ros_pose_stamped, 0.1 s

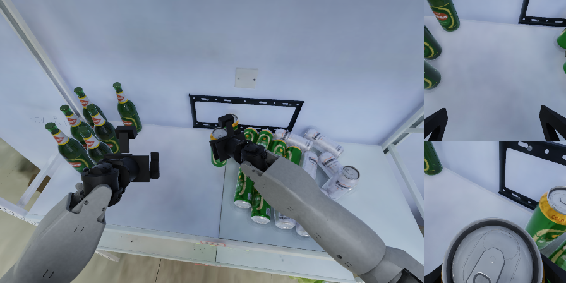R 607 107 189, 68 51 -53, 60 -80 -1, 67. L 440 315 264, 72 9 -69, 14 -99 1, 89. Base. Head 8 52. Camera 149 68 767, 61 9 -79, 15 -99 0
right_pose: {position: {x: 0.6072, y: 0.1071, z: 0.1892}, orientation: {x: -0.831, y: -0.273, z: -0.459, w: 0.158}}
right_gripper: {position: 0.0665}
left_pose: {position: {x: 0.4396, y: 0.3153, z: 0.2643}, orientation: {x: -0.918, y: -0.065, z: -0.391, w: 0.023}}
left_gripper: {position: 0.0893}
base: {forward: 0.0000, left: 0.0000, turn_left: 0.000}
head: {pan: 0.140, tilt: 0.914}

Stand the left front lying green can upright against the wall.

right_pose: {position: {x: 0.6081, y: 0.1066, z: 0.1913}, orientation: {x: -0.830, y: -0.273, z: -0.461, w: 0.158}}
right_gripper: {position: 0.0258}
left_pose: {position: {x: 0.4396, y: 0.3153, z: 0.2644}, orientation: {x: -0.917, y: -0.065, z: -0.392, w: 0.023}}
